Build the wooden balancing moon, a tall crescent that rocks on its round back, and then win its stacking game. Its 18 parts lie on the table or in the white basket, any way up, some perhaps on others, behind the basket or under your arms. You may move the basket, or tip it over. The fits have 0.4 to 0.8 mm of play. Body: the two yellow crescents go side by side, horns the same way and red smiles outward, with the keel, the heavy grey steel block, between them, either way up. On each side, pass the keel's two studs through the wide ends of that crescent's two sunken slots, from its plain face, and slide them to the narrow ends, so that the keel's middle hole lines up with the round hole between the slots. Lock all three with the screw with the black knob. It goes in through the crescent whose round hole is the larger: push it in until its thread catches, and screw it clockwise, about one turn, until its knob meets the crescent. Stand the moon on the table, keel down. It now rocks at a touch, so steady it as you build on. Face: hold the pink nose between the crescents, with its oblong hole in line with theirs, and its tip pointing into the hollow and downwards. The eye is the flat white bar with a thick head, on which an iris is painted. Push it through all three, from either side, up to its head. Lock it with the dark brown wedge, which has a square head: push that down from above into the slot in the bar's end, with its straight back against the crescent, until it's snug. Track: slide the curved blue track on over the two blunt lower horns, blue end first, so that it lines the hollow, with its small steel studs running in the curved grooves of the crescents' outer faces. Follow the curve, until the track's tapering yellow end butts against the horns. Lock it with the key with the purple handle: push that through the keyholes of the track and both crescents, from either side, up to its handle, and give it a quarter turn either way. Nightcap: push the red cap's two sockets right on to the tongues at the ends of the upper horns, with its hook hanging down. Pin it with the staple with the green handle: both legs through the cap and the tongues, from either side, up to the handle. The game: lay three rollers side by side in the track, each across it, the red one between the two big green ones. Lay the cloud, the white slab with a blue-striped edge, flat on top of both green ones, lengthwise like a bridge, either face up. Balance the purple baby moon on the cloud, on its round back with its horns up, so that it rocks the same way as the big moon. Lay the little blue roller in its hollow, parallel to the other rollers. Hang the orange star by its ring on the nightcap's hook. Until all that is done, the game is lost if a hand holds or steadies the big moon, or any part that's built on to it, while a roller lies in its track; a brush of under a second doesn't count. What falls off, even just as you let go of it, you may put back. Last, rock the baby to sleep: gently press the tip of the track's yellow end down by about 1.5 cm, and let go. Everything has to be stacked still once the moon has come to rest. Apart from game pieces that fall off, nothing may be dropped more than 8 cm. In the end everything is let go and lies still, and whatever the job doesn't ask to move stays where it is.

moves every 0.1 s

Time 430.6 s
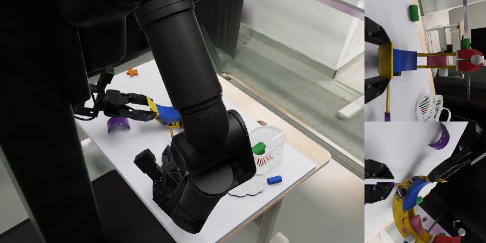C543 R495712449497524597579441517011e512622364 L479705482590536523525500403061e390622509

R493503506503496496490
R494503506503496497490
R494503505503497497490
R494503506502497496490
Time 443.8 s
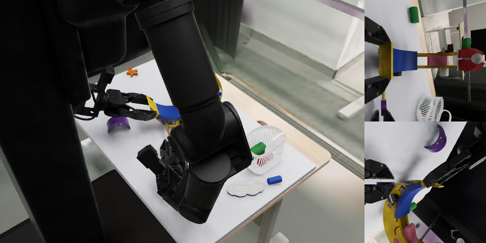C543 R493715457490522597578441522011e512626373 L479705483590536524526501403061e390622509

R499499498502500494490 L500499497
R499499498501500497490 L500499497
R499499496501501497490 L500499497
R499499494502501495490 L500499498
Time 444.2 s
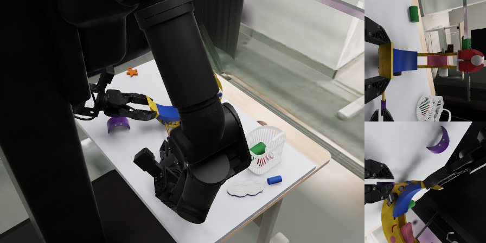C543 R493714456492521597573435520011e511626372 L479705482590536523525500403061e390622509

R499500495501501497490
hold
hold
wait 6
R500500503
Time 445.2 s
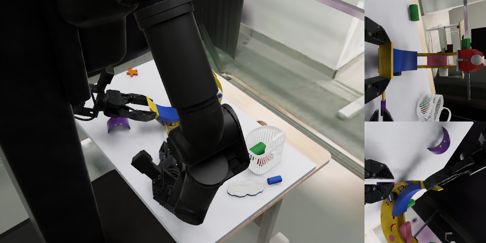C543 R492714456492520598573434519011e511626372 L479705482590536523525500403061e390622509

R499500506
R499500508501499500490
R498500507
R498500506
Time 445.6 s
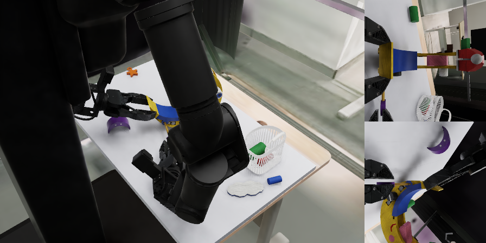C543 R492715457492520598573434519011e511626373 L479705483590536524525500403061e390622509

R498499504 L500500498
R498499504 L500500498
R498499504 L500500498
R499499504 L500500498
R499499504 L500500498
R498499504 L500500498
R498499504 L500500498
R499499504 L500500498
R499499504 L501500498
R499499504 L501500498
R499499504
R499499504
R499499504501500497490
R499499504501500494490
R499499504501500496490
